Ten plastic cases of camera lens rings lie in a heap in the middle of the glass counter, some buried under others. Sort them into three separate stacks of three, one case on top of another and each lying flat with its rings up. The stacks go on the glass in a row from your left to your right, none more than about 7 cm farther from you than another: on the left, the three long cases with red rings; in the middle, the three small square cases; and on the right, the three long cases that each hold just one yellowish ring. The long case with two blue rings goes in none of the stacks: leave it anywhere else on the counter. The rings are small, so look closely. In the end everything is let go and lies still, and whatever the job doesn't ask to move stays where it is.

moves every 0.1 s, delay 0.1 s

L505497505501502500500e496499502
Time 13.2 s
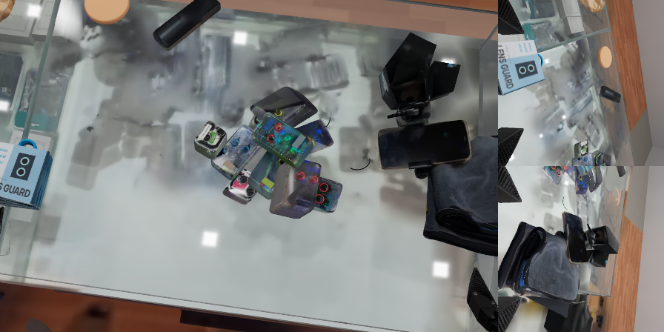C572 R593729291489559580599501513103e568717172 L401729315539560570587501451103e424722211

L518488519503508501500e486497508
L535480534505515503500e473492516
L551475541506520504500e462486523
L563478538503524505500e455480527
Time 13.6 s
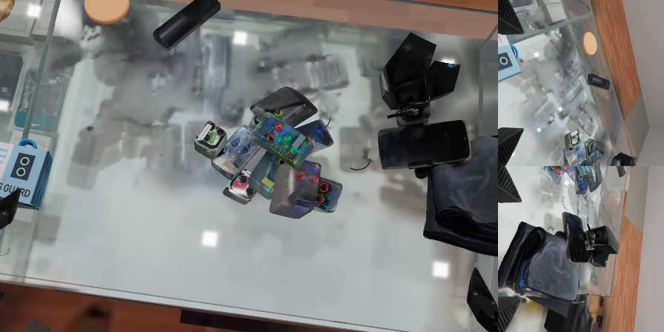C572 R593729291489559580599501513103e568717172 L412723325548557567579505439103e417719215

L567489528500525507500e450473530
L563502515496524508500e451467528
L552517501492521509500e454463526
L536526492490516510500e459462522
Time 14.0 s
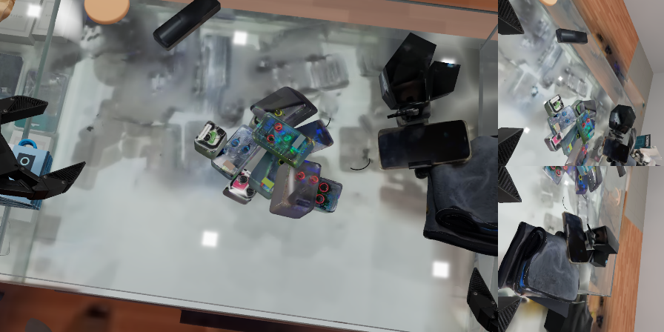C572 R593729291489559580599501513103e568717172 L439721334564562546554508416103e399709225

L519531486489512509500e467464517
L507528486490508508500e476471512
L499518491494503506500e486481507
L498506497498501503500e494492502
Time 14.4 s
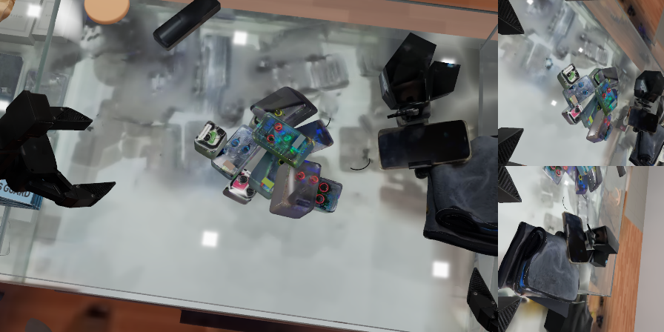C572 R593729291489559580599501513103e568717172 L447732329562573527540500408103e387697231

hold
hold
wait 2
R496499505500498500500e505500502
R484497516501491500500e517500509
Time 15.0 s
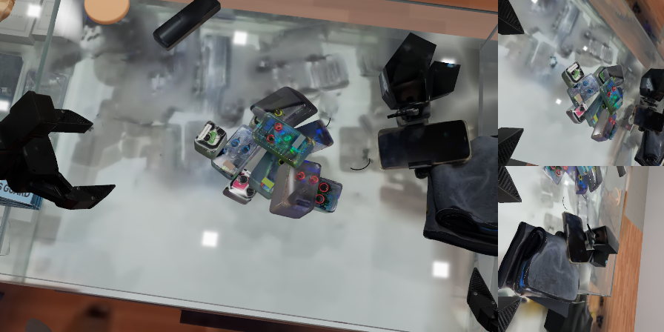C572 R592729291488559580599501514103e569716172 L447733328561575526539500408103e386695232

R468494529502482500500e532499519
R457493535502476499500e546495528
R454494534500472497500e556488534
R459499528497472495500e561480539
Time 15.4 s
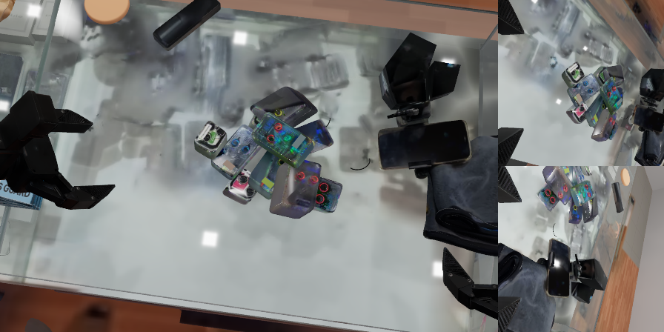C572 R578727302467558575592500540103e583714180 L447733328561575526539500408103e386695232

R469503520495473493500e561472540
R482506511493477492500e556465537
R497507505492482492500e549461531
R508506501492487493500e539462525
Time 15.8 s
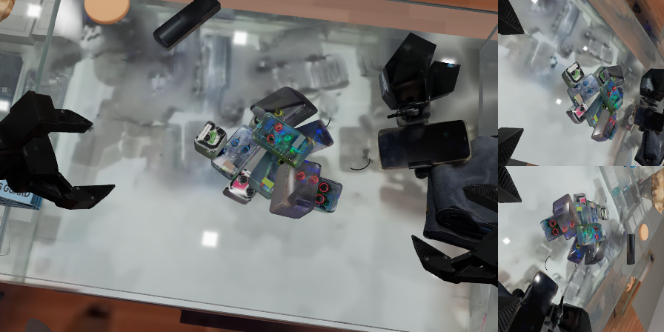C572 R566729308448567554571499570103e605704194 L447733328561575526539500408103e386695232

R513505500493492494500e528469517
R511503500496496496500e516480510
R505501500499498498500e507491504
hold
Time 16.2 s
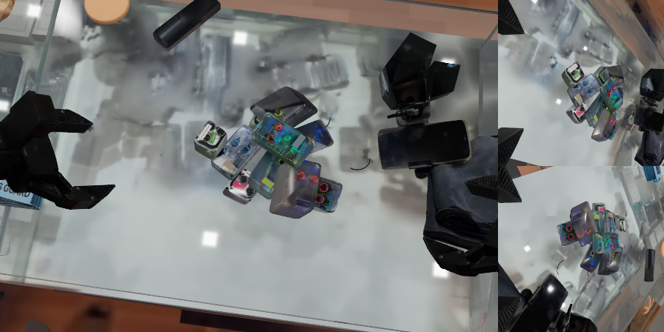C572 R570730308448574543564500577103e616693200 L447733328561575526539500408103e386695232

hold
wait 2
R498501502499500501500e499501503
R493505507499501503500e497504508
R485509514498502506500e493509515
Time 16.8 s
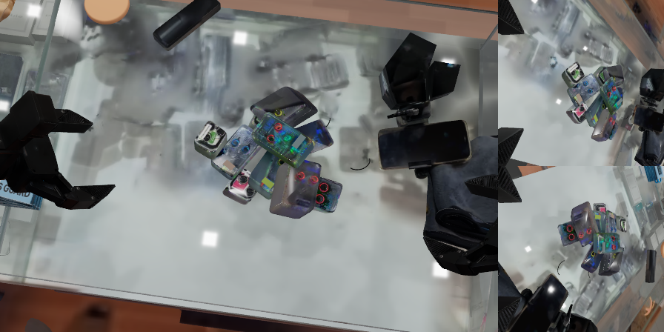C572 R569731308447574542563501577103e616693202 L447733328561575526539500408103e386695232

R476514520497502508500e488512524
R466516526495502509500e484514533
R456517530494501509500e481513541
R445516533494499508500e478509548
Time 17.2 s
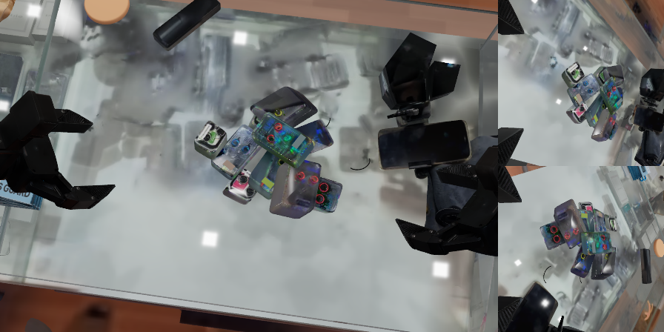C572 R559738317441570540565513575103e611697212 L447733328561575526539500408103e386695232

R438515533494497506500e475504553
R433513532494495503500e472498557
R434511529494494500500e470490560
R437509526494493496500e468483559
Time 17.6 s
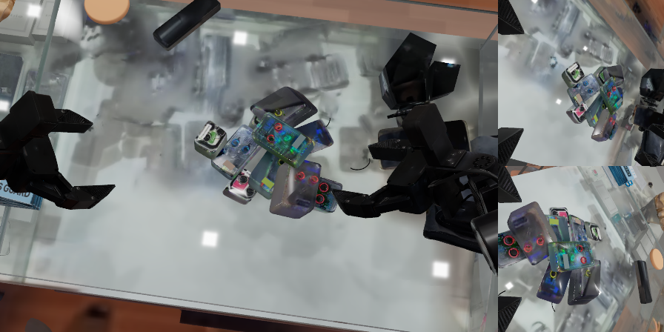C572 R534745329434569530561525575103e600698232 L447733328561575526539500408103e386695232

R447508525496494491500e467475557
R457505524498494488500e468470552
R471504522499495485500e470466546
R483501522501496484500e472465539
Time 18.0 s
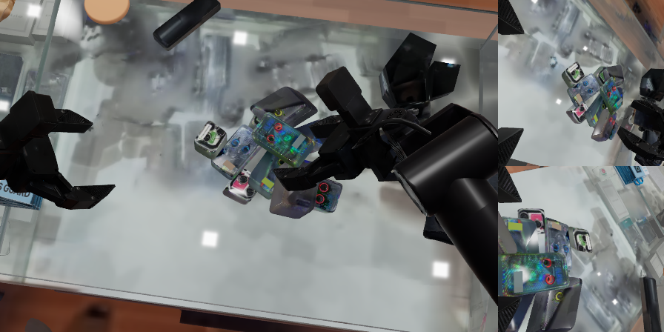C572 R514750338441578521558523578103e588689253 L447733328561575526539500408103e386695232

R494498523502497485500e475467530
R501496521503499486500e479472523
R504495517503500489500e485478516
R502495510502499494500e491486509
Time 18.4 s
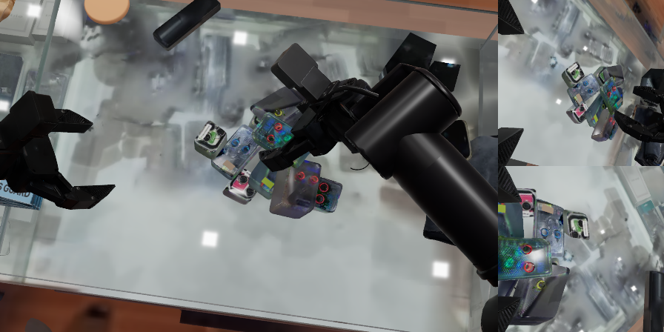C572 R511750346457588521559509580103e579678265 L447733328561575526539500408103e386695232

R502498505e496494504
hold
hold
R498499500
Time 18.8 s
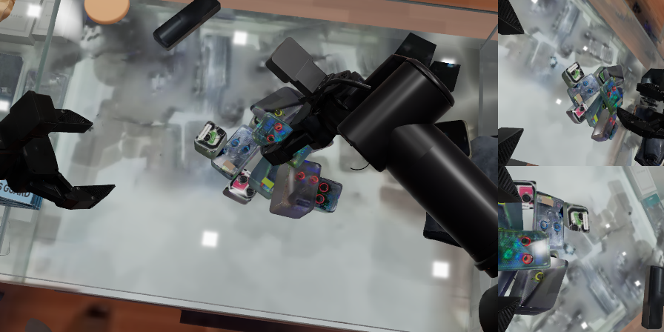C572 R512749348461589522559506581103e577675267 L447733328561575526539500408103e386695232

R498499500
hold
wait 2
R500502499500500499494
R500503499499500499494
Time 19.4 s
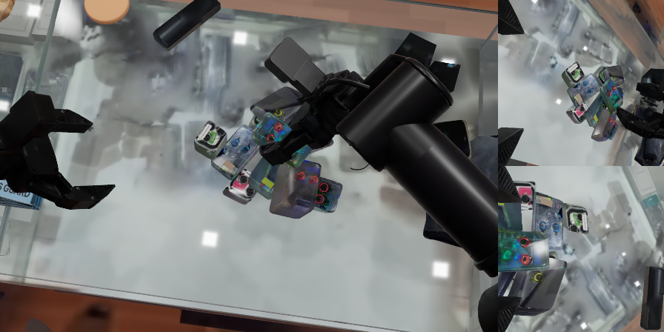C572 R512749348461589522559506581103e577675267 L447733328561575526539500408103e386695232

R501507499499501499488
R502510500500501499488
R501514499500500500488
R500517498500500500488
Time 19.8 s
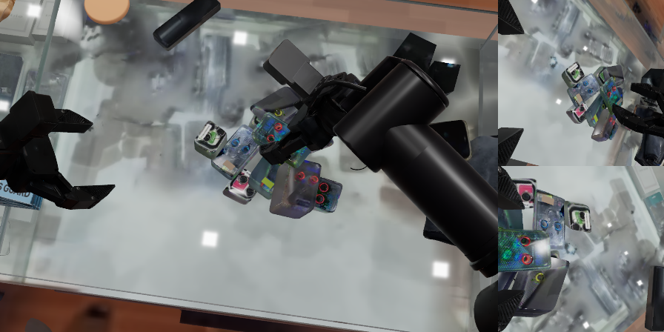C572 R512751348462590522559506581090e576675267 L447733328561575526539500408103e386695232

R500515498499500500488
R500512498499500500490
R500506499500500500488
R500503499500500500488
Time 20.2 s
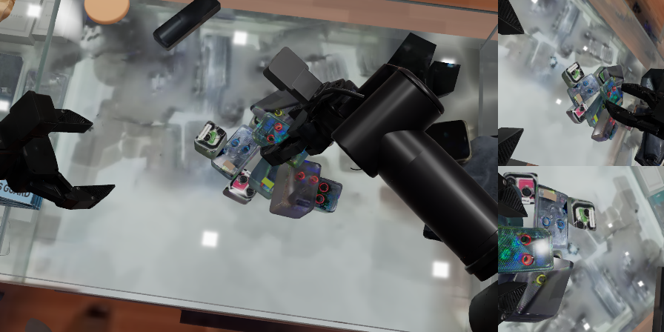C572 R512756347461590521559506581076e575677266 L447733328561575526539500408103e386695232

R500501500500500500488
R501501500500500500488
R500501500500500500488
R500501500500500500488
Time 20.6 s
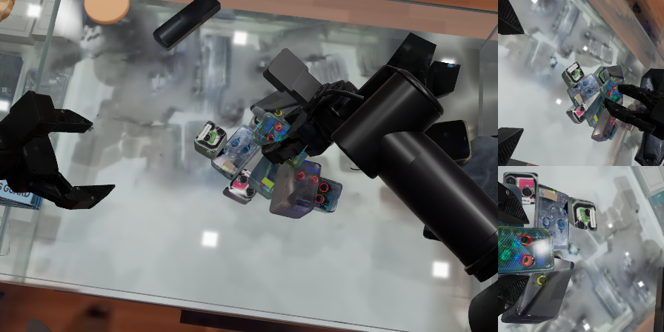C572 R512757347461590521559506581061e575677266 L447733328561575526539500408103e386695232

R500501500500500500488
R500501499500500500488
R500501499500500499494
R501501499500500499494
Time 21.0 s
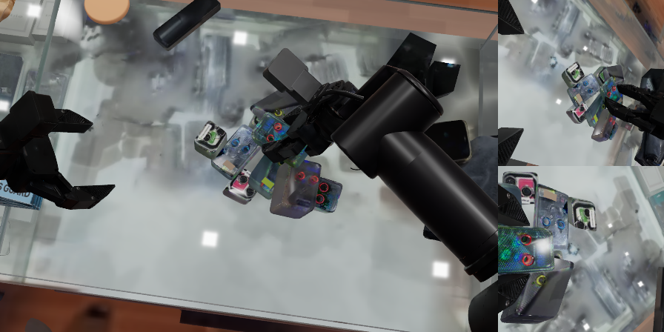C572 R512757347461590521559506581058e575677266 L447733328561575526539500408103e386695232

R501492500500500500494
R501482500500500500504
R501476501
R501475502
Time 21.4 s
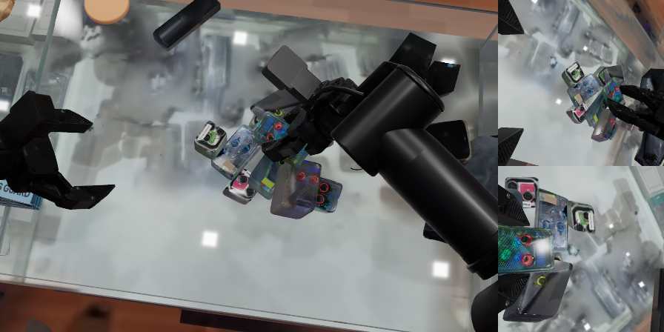C572 R512753347462590521559506581058e576676267 L447733328561575526539500408103e386695232

R501485502
R501494501
hold
hold
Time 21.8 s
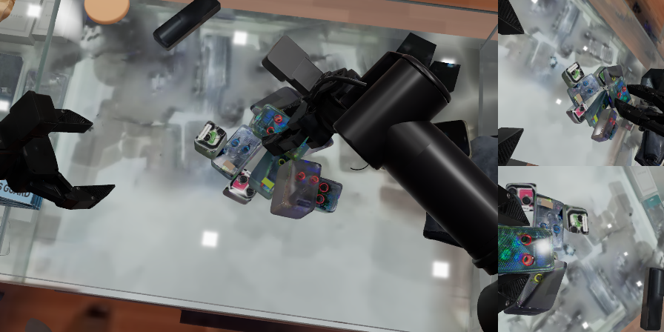C572 R512748347462590521558506581058e577674267 L447733328561575526539500408103e386695232

hold
R496501493500499500500
R491501487500497500500
R483500478500494500500
R480500473501493500500
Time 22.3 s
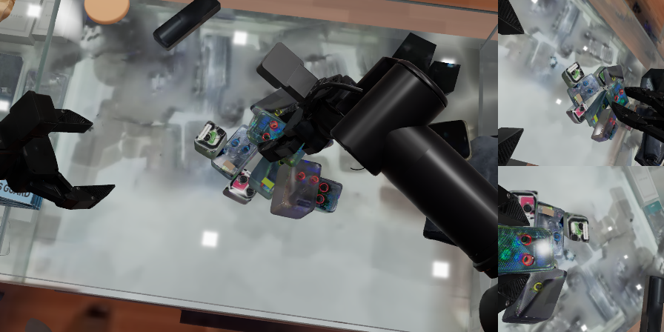C572 R509748343461590520556506583058e578675266 L447733328561575526539500408103e386695232

R478501471501492501500
R479501471501492501500
R479501471501492500500
R478502470501492500500
